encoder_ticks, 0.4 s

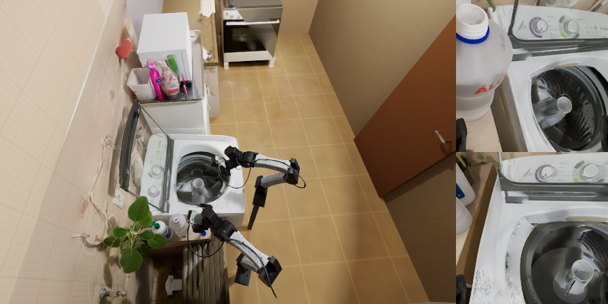R joints -1 54 51 -33 -24 -11, 298 -167 725, 74 39 -54, 41 -91 -9, 97. L joints -25 62 59 -32 -7 -32, 317 104 741, 79 -24 -57, 0 -93 38, 97. Camera 59 395 1939, 14 -50 -85, -96 -27 0
2036,2665,2631,1667,1777,1926,97,1759,2755,2721,1680,1967,1682,97

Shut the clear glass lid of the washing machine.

2000,2652,2710,1519,1808,1918,98,1755,2828,2754,1891,1978,1826,97
